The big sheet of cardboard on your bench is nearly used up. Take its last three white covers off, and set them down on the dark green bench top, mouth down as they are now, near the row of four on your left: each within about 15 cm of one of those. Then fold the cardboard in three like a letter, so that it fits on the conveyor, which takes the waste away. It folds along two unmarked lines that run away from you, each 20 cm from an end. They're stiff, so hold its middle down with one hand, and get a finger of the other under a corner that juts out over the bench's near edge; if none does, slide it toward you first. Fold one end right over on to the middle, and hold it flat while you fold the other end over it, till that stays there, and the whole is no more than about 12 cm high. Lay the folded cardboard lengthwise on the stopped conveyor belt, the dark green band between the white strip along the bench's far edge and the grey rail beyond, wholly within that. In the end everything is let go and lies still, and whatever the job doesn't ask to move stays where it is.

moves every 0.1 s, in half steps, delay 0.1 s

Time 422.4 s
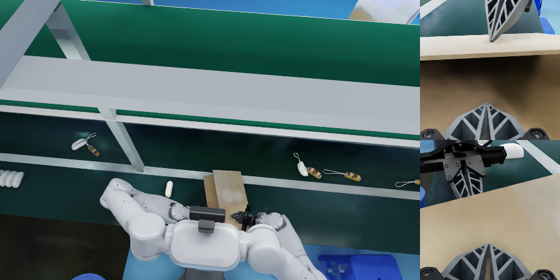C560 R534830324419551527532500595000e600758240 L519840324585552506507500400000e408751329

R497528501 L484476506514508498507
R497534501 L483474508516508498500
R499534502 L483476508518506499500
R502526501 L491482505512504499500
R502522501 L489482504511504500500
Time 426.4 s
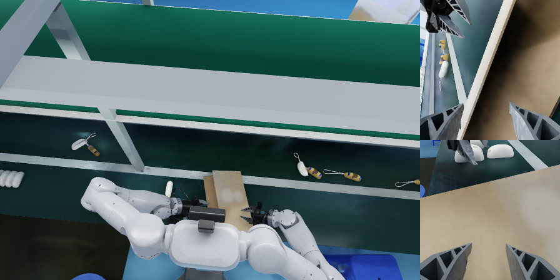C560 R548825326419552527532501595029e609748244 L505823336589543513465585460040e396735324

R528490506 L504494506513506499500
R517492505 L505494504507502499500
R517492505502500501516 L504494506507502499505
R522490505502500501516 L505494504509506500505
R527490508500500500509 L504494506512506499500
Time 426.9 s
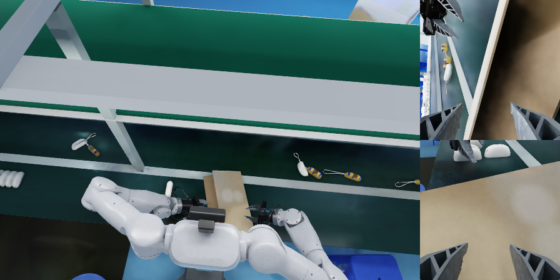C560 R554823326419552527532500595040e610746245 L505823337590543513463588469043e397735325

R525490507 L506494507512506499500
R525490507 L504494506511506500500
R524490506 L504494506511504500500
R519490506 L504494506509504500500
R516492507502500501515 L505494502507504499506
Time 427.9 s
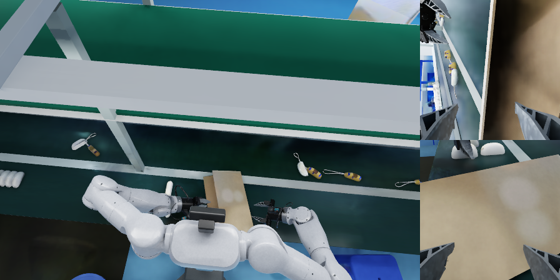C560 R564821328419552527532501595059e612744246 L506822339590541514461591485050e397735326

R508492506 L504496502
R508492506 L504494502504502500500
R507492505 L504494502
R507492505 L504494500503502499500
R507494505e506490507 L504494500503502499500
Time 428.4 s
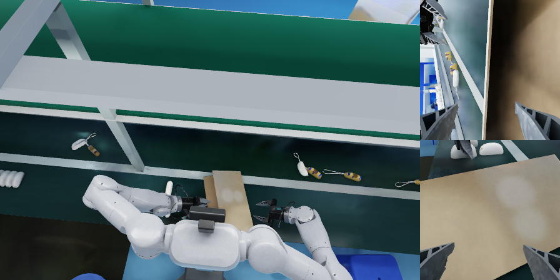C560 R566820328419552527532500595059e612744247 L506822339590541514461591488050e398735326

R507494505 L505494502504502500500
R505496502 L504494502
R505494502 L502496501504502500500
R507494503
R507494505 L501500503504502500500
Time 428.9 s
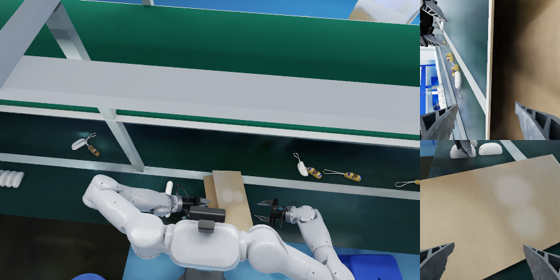C560 R568820328419552527532500595059e613742248 L506821340591540513461591491050e398734326

R507492505
R506492507 L500500504504502500500
R502494505 L499500502
R500494504
R498494504
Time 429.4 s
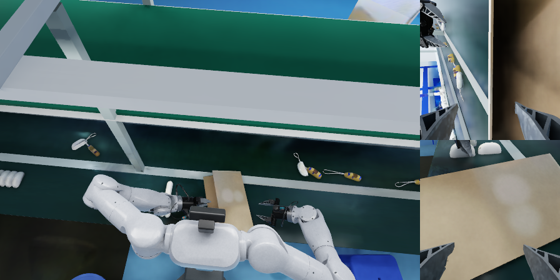C560 R570820329419552527532501595059e613742248 L507821340591540513461592493050e398734327

R498494504
R498494504
R499496502
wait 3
L521512503501500498495
L541524507500500496495
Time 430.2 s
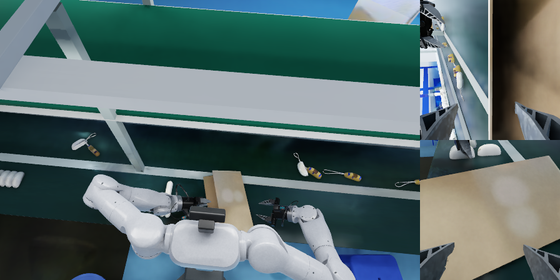C560 R570819329419552528532500595059e613742248 L507821340591540513461592494050e398734327

L555530505500502496488
L559532506500502496491
L555524505499500497488
L549520504500500500492
L547518503500500500489
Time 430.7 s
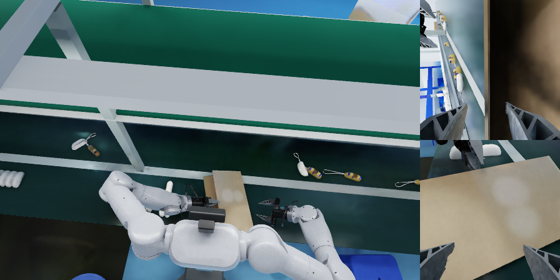C560 R570819329419552528532500595059e613742248 L520828342592537513464593495032e409744334

L544518504500500500493
L526510501
L509502500498500499477
L499502502500500500477
L500500500500500500491
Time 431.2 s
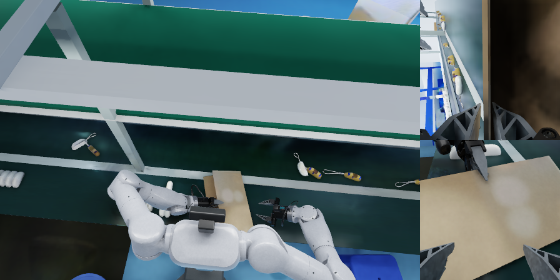C560 R570819329419552528532500595059e613742248 L526831343592537513464593495007e415748337

hold
hold
hold
L501482503
L503464503
L501452507
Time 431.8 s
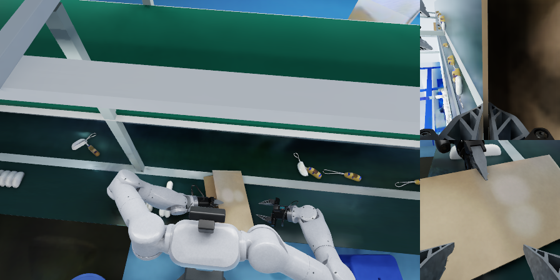C560 R570819329419552528532500595059e613742248 L526829343592537513463593495003e414746337

L501452507
L499470506
L499488502
hold
hold
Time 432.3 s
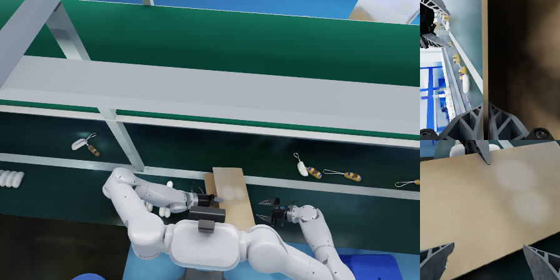C560 R570819329419552528532500595059e613742248 L526822344592537513464593495003e412742337

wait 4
L496500529500486500498
L491500560500470500498
L488500571500464500498
L489500569500464500498
L495500541500478500498
L495500541500480500498
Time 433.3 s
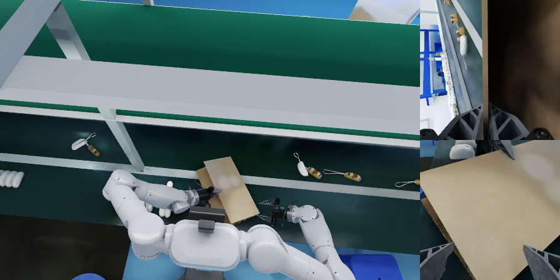C560 R570819329419552528532500595059e613742248 L524822358586537536466593486003e411744336

L490502563500470500498
L494500548501478498498
L496500544501478498498
L490500563500468500498
L495498546502478501498
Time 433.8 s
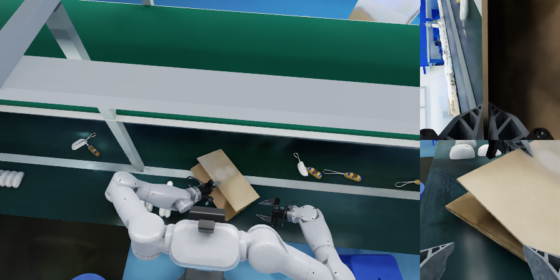C560 R570819329419552528532500595059e613742248 L521822371575537554470593477003e413748335

L496498544503478499498
L490502563500468500498
L495498546500478500498
L498498545501478498498
L490502563500468500498
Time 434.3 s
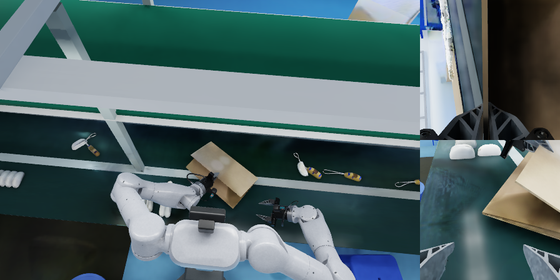C560 R570819329419552528532500595059e613742248 L519822384561537570476593472003e417752336

L495498546503478499498
L498496545503478499498
L489504561500468500498
L497496547501478498498
L495498546500478500498
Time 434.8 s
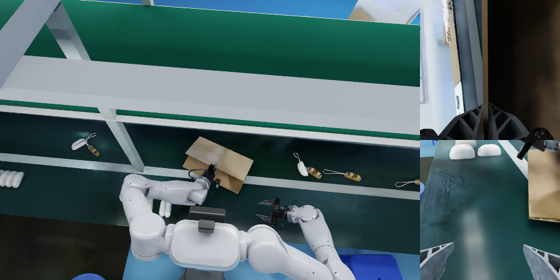C560 R570819329419552528532500595059e613742248 L517822398542537583484593467003e424757336

L488502562502468501498
L495496546503478499498
L496500544500478500498
L488502562499468502498
L495496546503476499498
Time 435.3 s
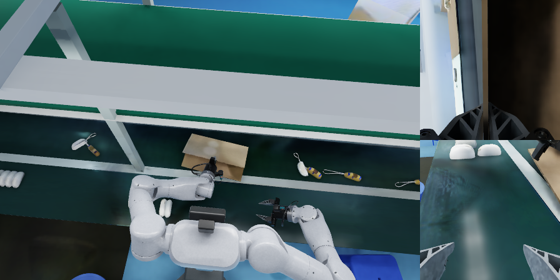C560 R570819329419552528532500595059e613742248 L514822409525538589490593464003e431761337

L501512533501486498498
L496528533500488500498
L495524537502488501498
L498516523500492500498
L501518513
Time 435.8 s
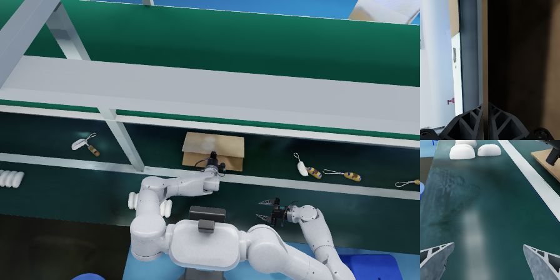C560 R570819329419552528532500595059e613742248 L513826420511537592496593464003e442765337

L501520507
L498520505
L500518504
L500512504e511496505
L500510500e508494506
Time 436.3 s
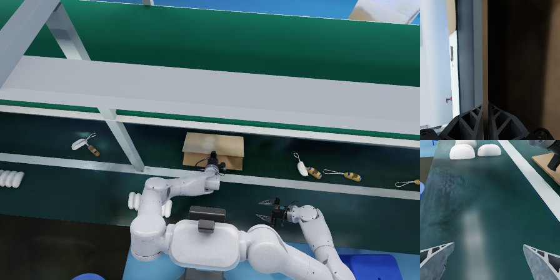C560 R570819329419552528532500595059e613742248 L513830422510537592497593463003e445767336

L501508503
L501510503
L500512500
L501510498
L501506498499500502533
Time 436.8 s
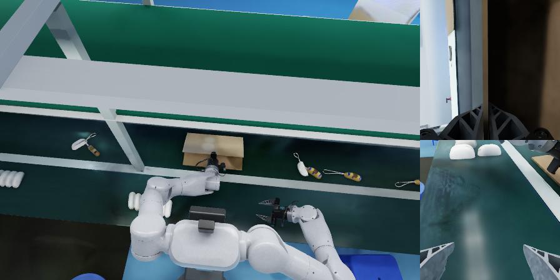C560 R570819329419552528532500595059e613742248 L513832422510537593497593464003e447766337

L501504498499500502533
L498502499500500500523
L497502501500500500505
hold
hold
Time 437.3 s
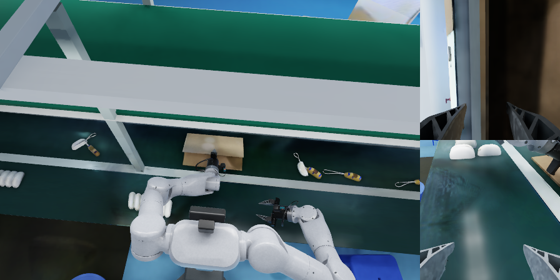C560 R570819329419552528532500595059e613742248 L514832422510537592497593463035e446767336

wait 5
L498490475
L495482452
L495476437500502500512
L491474435500504500512
L494476445498504499506
L485466445500516500514
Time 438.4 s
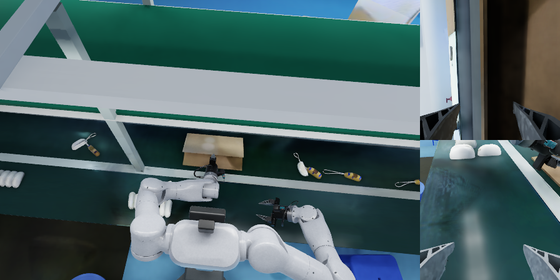C560 R570819329419552528532500595059e613742248 L511828409510538592497593463047e438765336

L478448440504528502514
L467458442502526501517
L474464449500524500511
L483480473500512500506e471458511
L492492492e495478511
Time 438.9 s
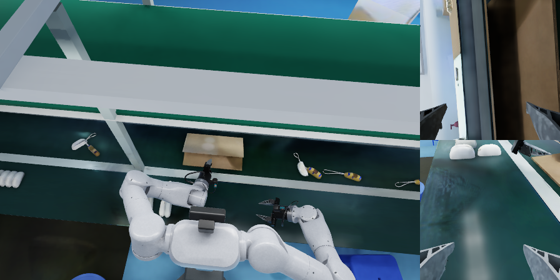C560 R570819329419552528532500595059e613742248 L506819396528537589489593465070e424753339

L504494502
L504496500
hold
hold
hold
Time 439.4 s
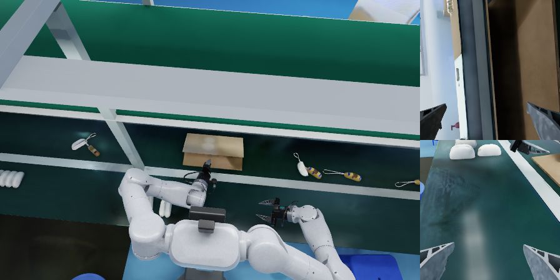C560 R570819329419552528532500595059e613742248 L506819396528536589489593465071e424751340

hold
hold
hold
hold
hold
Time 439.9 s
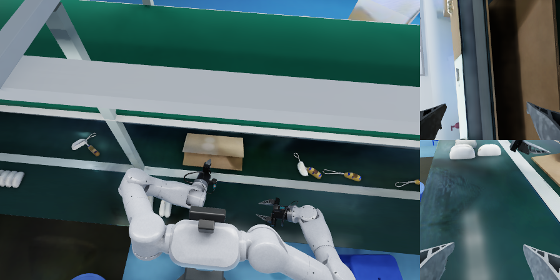C560 R570819329419552528532500595059e613742248 L506818396528537589489593465071e424751340

hold
hold
hold
hold
hold
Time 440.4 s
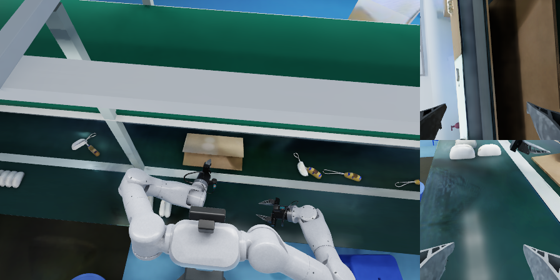C560 R570819329419552528532500595059e613742248 L506818396528537589489593465071e424751340

done
